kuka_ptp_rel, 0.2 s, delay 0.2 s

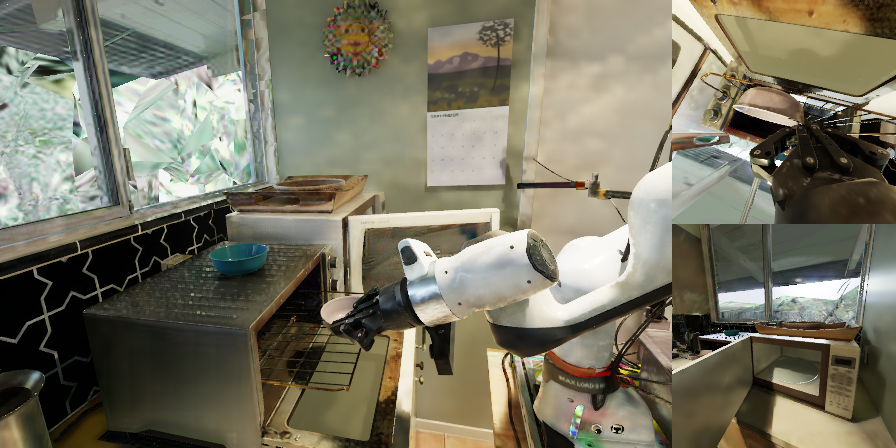R joints -21 -55 67 -163 -15 175 56, 424 250 183, 85 -14 -50, -1 96 -29, 6. Camera 220 762 499, 36 -91 -23, -93 -36 -4

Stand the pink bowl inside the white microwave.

PTP_REL {A1 3.09, A2 0.21, A3 -4.36, A4 0.52, A5 -0.63, A6 -2.69, A7 -2.17}
GRIP(0.0)
